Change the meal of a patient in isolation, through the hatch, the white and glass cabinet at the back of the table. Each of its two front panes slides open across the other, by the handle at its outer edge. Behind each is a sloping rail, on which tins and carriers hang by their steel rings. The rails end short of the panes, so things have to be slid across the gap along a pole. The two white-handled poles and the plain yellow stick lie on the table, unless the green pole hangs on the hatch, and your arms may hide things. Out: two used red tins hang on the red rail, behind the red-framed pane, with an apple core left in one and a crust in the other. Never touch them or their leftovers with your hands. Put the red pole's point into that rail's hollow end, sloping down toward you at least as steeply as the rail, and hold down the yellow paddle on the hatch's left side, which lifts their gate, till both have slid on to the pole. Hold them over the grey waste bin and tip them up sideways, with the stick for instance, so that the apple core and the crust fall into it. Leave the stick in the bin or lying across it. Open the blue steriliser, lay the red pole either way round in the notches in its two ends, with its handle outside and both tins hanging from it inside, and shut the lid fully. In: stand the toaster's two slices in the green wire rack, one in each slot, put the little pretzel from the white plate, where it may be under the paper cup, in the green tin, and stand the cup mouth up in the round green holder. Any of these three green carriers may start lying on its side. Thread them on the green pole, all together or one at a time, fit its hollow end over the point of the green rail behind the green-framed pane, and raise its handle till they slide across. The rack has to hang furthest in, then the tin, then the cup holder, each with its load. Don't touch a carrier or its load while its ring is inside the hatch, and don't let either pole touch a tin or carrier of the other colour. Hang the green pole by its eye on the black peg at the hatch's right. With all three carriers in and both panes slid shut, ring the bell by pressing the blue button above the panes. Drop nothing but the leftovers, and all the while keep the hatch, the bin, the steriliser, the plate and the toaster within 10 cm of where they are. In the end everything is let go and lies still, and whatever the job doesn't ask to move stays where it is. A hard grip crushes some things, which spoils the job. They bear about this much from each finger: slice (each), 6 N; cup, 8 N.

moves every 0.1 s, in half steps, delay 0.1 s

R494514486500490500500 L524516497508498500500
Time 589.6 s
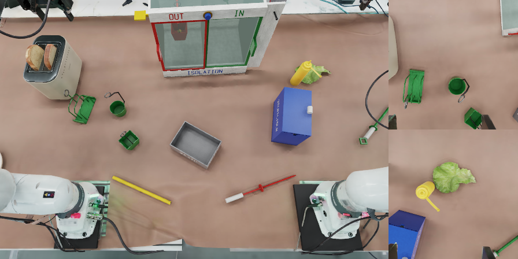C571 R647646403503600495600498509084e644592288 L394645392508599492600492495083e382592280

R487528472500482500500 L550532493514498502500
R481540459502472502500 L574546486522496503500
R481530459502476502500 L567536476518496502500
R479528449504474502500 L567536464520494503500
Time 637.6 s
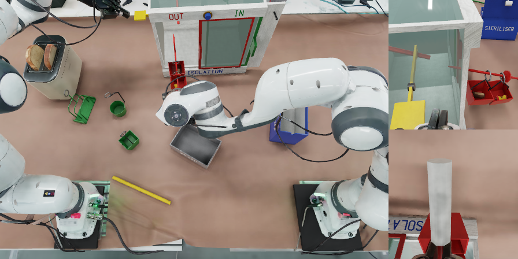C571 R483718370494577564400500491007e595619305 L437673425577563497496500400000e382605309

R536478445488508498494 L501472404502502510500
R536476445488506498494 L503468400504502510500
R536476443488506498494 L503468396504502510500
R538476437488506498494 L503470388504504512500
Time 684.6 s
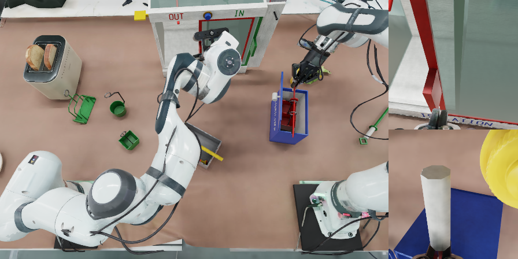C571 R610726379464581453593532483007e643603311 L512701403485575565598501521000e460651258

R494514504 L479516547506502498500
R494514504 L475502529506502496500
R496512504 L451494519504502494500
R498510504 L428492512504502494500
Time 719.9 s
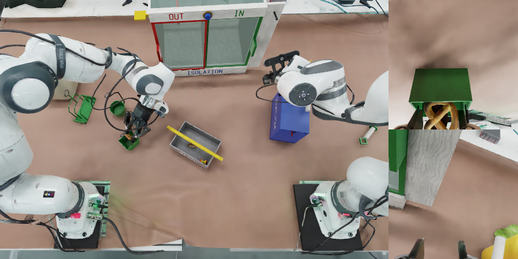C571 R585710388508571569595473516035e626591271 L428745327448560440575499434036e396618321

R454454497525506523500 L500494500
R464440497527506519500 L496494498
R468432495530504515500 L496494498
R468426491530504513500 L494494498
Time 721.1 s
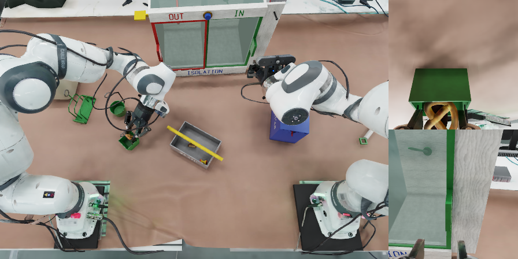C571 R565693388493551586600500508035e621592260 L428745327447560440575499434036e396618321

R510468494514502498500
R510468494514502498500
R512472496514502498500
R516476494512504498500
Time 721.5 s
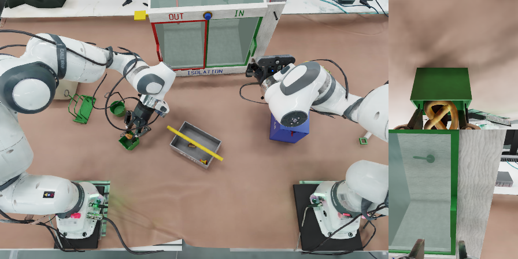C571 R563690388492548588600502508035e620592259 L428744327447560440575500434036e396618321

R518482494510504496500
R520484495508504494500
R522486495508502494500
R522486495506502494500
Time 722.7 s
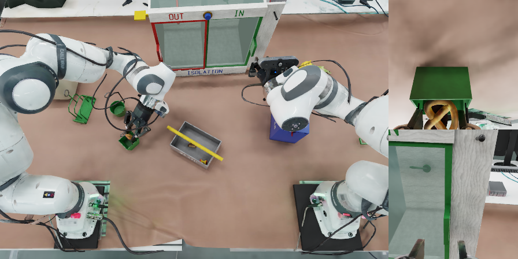C571 R565687387494543590600499507035e618593252 L428744327447560440575500433036e396618321

R496506502
R496506502
R496506502
R496506502
R496506502
R496506502
R497520528 L502502500500500498514
R496532556 L502502500500500498509
R496534562 L502502500500500498509
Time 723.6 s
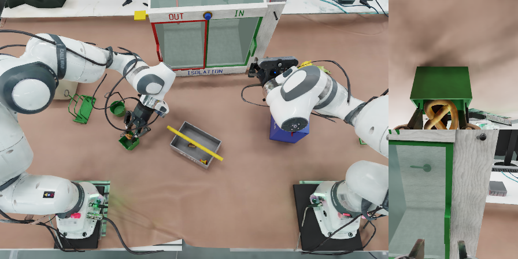C571 R565687387494543590600499507035e617593252 L428744327447560440575500433036e396618321

R490542580496500504500
R487546592494498504500
R486540582494496504500
R484546586492496504500
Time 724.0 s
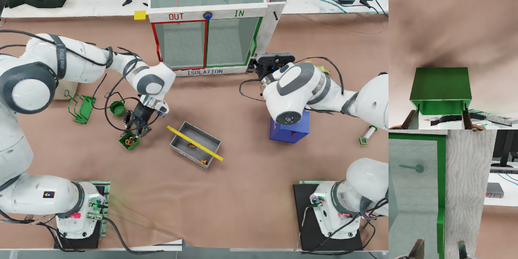C571 R567692396497541591600499504035e624591270 L428744327447560440574499433045e396618321

R484548590494496502500
R484544586496496500500 L510486510
R482546578496494500500 L519474523
R482538558496494500500 L533458539
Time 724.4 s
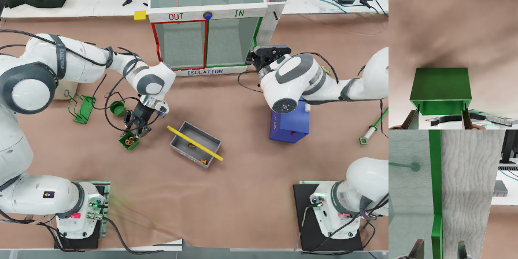C571 R566696406497542590600500503035e637593290 L428744327447561441574499433045e396618321

R483526540 L547444551
R485512528 L544426555498502498500
R485502522504496494500 L541416553496506492500
R488498518506496494500 L533418543496508490500
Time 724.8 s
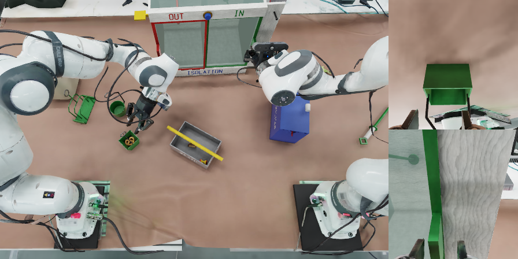C571 R566702412495546589600503504035e643598302 L432737334447563442573499432045e396616320

R490498516506496494500 L515412532496512484500
R492500514504496494500 L499408526497514480500
R494502514504496494500 L487410520495516478500
R494502514504496494465 L475410519497518472500
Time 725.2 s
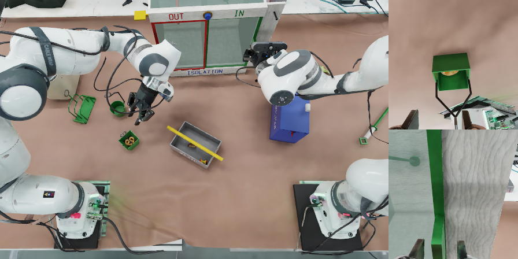C571 R565701412495545589600502504035e643598303 L435727339448567446568494427045e396613316

R494504512502496496465 L467414519497522468500
R494504508500498498466 L463426519497526462500
R498504504500498500481 L463438521499528460500
R506504504500500500489 L463452521501528460500
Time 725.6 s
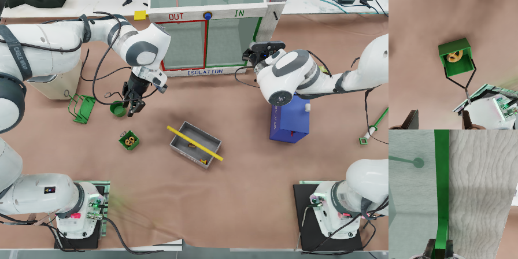C571 R564701414494544590600500506011e643599304 L432714344453574451557483419045e392604306

R506504504498500500489 L465460521501528460500
R478504501498500500489 L467468523501528458500
R448504501 L469474523501530458500
R420504500 L469480525501530458500
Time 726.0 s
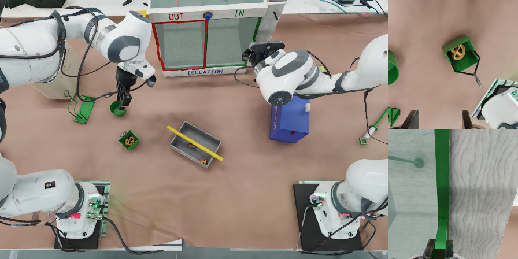C571 R562701414494543590600500506011e643600306 L426707349464584459535471411045e389596292

R402504497 L469484525501530460500
R396504497 L471488527501530458500
R398504497494504500490 L471490527501528458500
R402504497494504500490 L471490529501528458500
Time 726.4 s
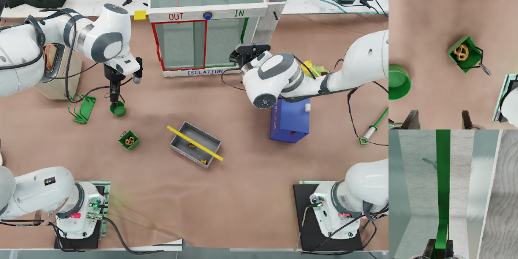C571 R549701413493542591600500508011e640605312 L421706353476590464513466407045e389593282

R404504497494504500490 L471490531501528458500
R406504497494504500490 L473492531501528458510
R406504497494506500490 L475494533499528456510
R420504500492506500490 L475494533499530456509
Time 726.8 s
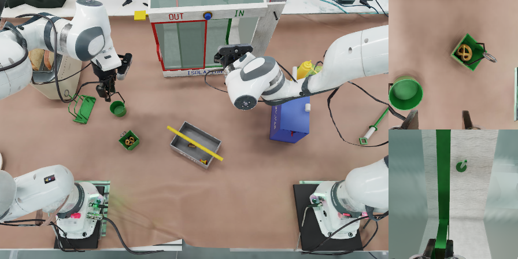C571 R533701412493541591600500508011e634611319 L416706357490594467490466407050e389592277

R432504500492506500490 L477496533499530456500
R450506501492506500490 L477496533499528456500
R464506501492506500490 L479498533499528456500
R476506501492506500490 L481498535499528454500
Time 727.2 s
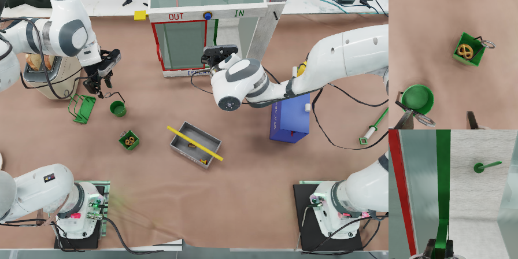C571 R522701411493541591600500508011e627616323 L410705361504594467468470410055e387591277

R486506502492506500490 L483502538499530454500
R490506502492504500490 L485504542497530452500
R486506502492502500490 L487504546497530452500
R486506502492502500490 L487500550495528452500
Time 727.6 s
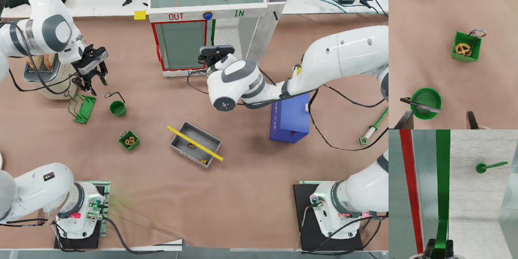C571 R520701411494541591600500507011e625617323 L406705364515593467450478416055e385591278

R486506502492502500490 L487496552493528450500
R486506502492502502490 L487490550491530450500
R486506502492502502490 L487486552491530448500
R486506502492502502519 L495488544491520462500
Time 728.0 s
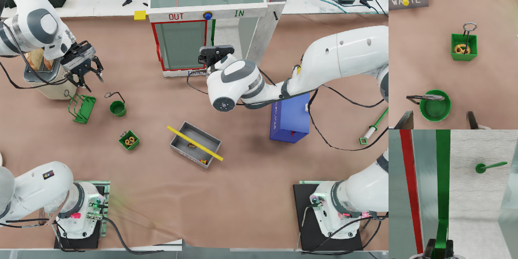C571 R520701411495540591600499506011e625617323 L401706368530588463432492427055e379593285

R486506502492502502519 L503492534491510474500
R486506502492500502519 L511494524492504484500
R488504502492500502511 L516492516492502488500
R494498498492500502500 L514490514494502490500
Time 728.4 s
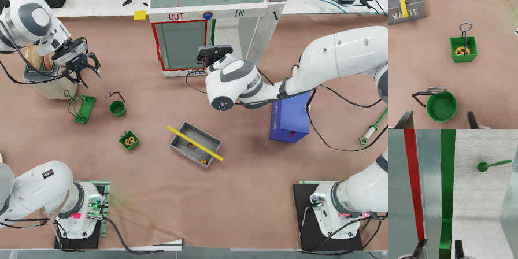C571 R519702412495541591600499506030e624619324 L399706372536584460427499432055e375595291

R500494496 L514490512494500490500
R504490494 L512494514494500492500
R504490492 L508500512496500494500
R504490492 L504504510
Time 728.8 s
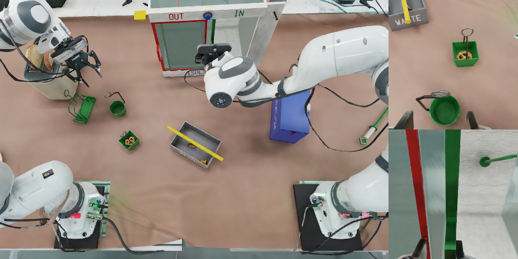C571 R518703412495544589600500506030e624620325 L400704372538582458426500432055e374596292

R504490492 L502504506
R504490492
R507478472
R507468452 L498496496
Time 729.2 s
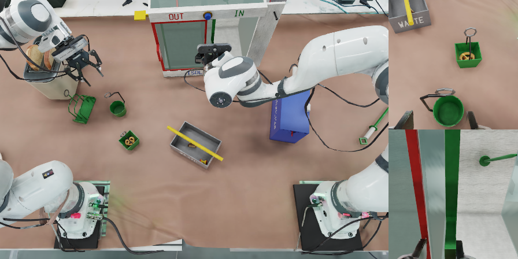C571 R518703412495545589600501506030e624620325 L401705374540581457426501432055e372597295

R507468452 L498496496
R507464448 L498496496
R509464452 L496496494
R509466456 L496496494
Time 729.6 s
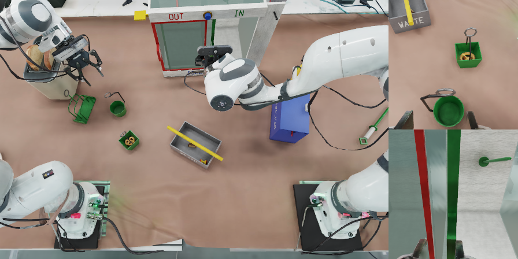C571 R517699406494546589600500506030e625615322 L401705374540581457426501433055e372597295

R513470464 L498496494
R519474475504504500500 L498498494
R522480483504504500500 L500500494
R522482487504506500500 L500502494
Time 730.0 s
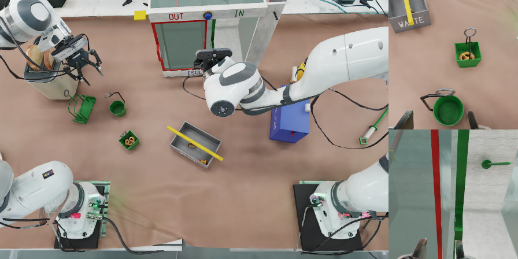C571 R516695400493546589600500508030e625612318 L400704374540581458426501433055e373597294

R522484489506506500500 L500504494
R522482491506506500500 L500504496
R522482491506506500500
R524484495506506500500
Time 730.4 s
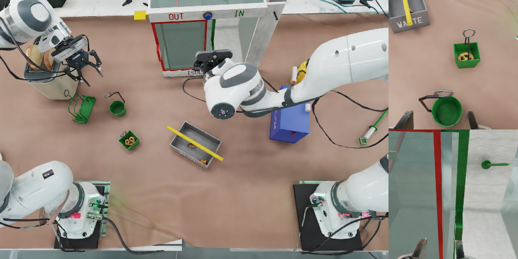C571 R516694397493546589600500508030e625610316 L400704373539581457426500433055e373597294

R524486499506506502500
R524488503506506502500
R522490505504506502500
R520490505504506502500
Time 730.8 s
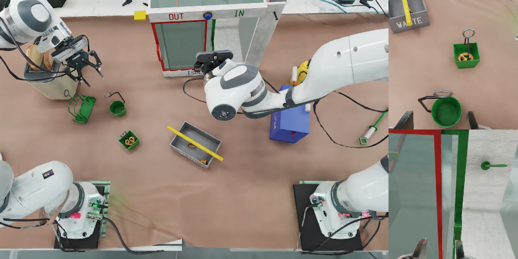C571 R516693396493546589600499509030e626609315 L400704373539581457426500433055e373597294

R520490505504506502500
R518492504504506502500
R512492502504504502500
R506496500
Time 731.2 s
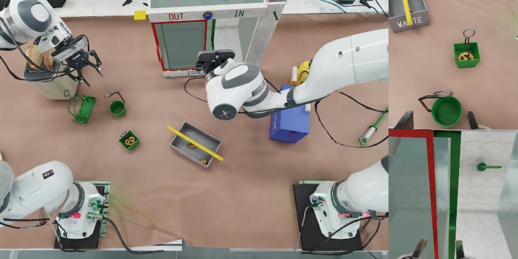C571 R518693397494545589600500507030e626608315 L400704373539582457426500432055e373597294

hold
hold
hold
hold
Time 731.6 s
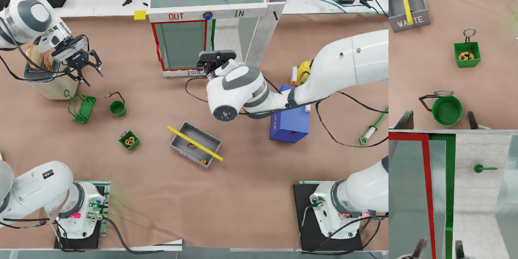C571 R519692397495544590600500506030e626608314 L400704373539582458426500432055e373597294

hold
R526492509496504492500 L510514488
R554482515490510484500 L521528479
R577472522487512476500 L529540467
R566468518491508478500 L525534469
R568464518491508478500 L525530471
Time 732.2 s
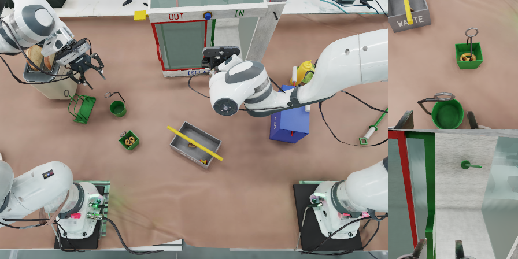C571 R527691399503548588600495500030e628606312 L403708371540581458427500432055e373597293

R572468516489508476500 L523526473
R582468516487510472500 L523528473
R566472516489506476500 L519522479
R570470514489506476500 L517520480
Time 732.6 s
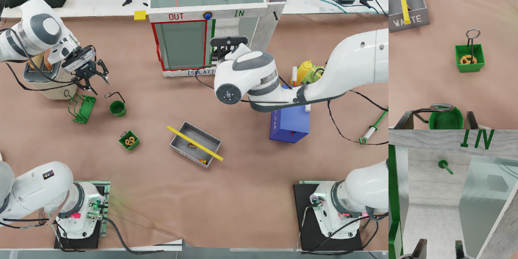C571 R538687402514552584599484494030e631602307 L406713367540581458427500431055e375596293

R574470514485506476500 L514516484
R586468514483508474500 L514516486
R568470514487506478500 L512512488
R570470512485506478500 L510508490
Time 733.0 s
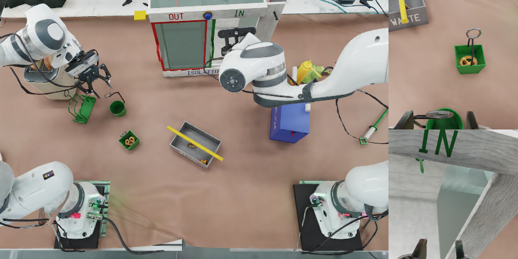C571 R549683404524556579596473490030e633599303 L407716365540581458428499431055e375596292

R574470508483506478500 L510506492502506500500
R584468508479506477500 L510504494502506500500
R566468510483502482500 L510504496502506500500
R568468508480502483500 L508504496
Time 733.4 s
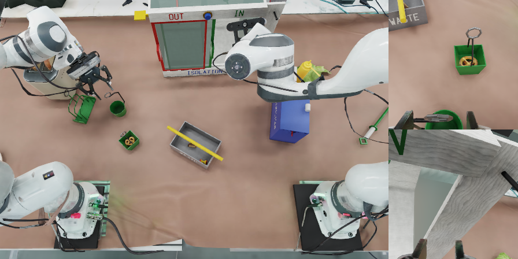C571 R561681404534560572592463488030e634597299 L408717365540581458428499431055e375596292

R572470504476502483500 L508504496
R582468504474502483500 L508506494
R566468506480500485500 L508504494
R568468506478500487500 L506502496
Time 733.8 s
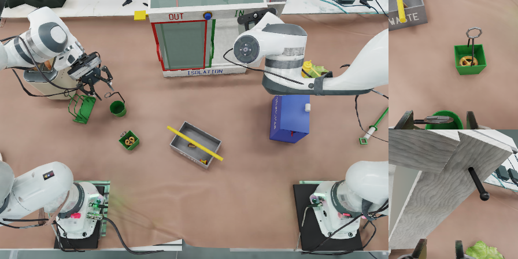C571 R573679404542565563589455488030e635595294 L408718364539582458427499431055e375596292

R570470502474498487500 L506500498
R580470500470500487500 L506500498
R560468506480498489500 L506500498
R562466506480496491500 L504500498
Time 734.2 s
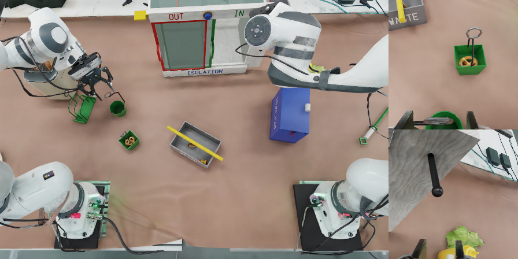C571 R585677403548571552585448492030e635593288 L409718364539582457427499431055e375596292

R564466502476496491500
R578464502472496491500
R560464508480496491500 L496500500
R566464506480496493500 L496500500
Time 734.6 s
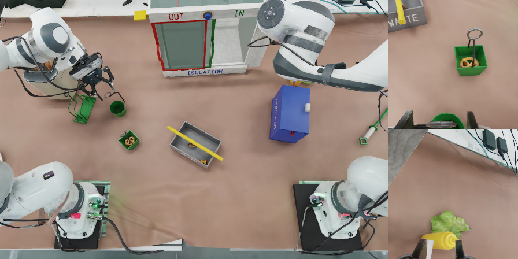C571 R596675401552575541583444497030e633591283 L409718364539582457426500432055e376596292

R570466502476496495500 L496500500
R584464498470496495500 L496500500
R570462502478496495500 L496500500
R568462500476496497500 L496500500500500500460
